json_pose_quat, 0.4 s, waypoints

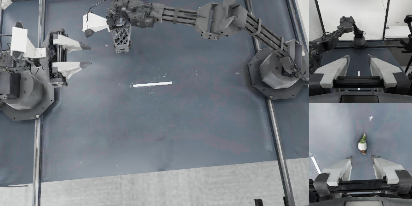R 161 96 57, -1 2 -100, 100 0 -1, 40. L 0 171 293, -1 -100 -1, -100 1 -2, 40. Camera -293 11 890, 24 -1 -97, -8 -100 -1
{"right": {"position": [0.161, 0.096, 0.057], "rotation": [0.012, -0.709, -0.706, -0.003], "gripper": 0.040}, "left": {"position": [0.000, 0.171, 0.293], "rotation": [0.496, 0.496, -0.508, 0.500], "gripper": 0.040}}

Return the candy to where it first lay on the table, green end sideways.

{"right": {"position": [0.156, 0.082, 0.093], "rotation": [-0.003, -0.709, -0.705, 0.007]}, "left": {"rotation": [0.496, 0.495, -0.509, 0.500]}}
